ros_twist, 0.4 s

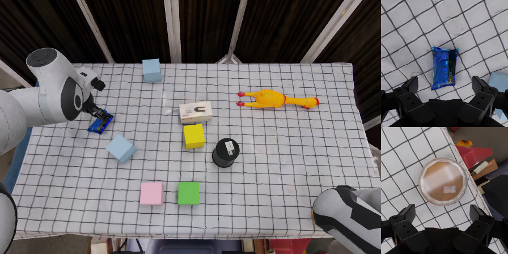R 240 -462 92, 0 0 -100, -87 50 0, 85. L 572 324 85, 0 0 -100, -50 -87 0, 85. Camera 223 -22 838, 37 -1 -93, 0 -100 1

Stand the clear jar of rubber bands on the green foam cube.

right_twist: {linear: {x: -0.002, y: -0.006, z: -0.047}, angular: {x: -0.01, y: 0.00, z: 0.00}}
right_gripper: {position: 0.085}
left_twist: {linear: {x: 0.000, y: 0.000, z: 0.000}, angular: {x: 0.00, y: 0.00, z: 0.00}}
left_gripper: {position: 0.085}
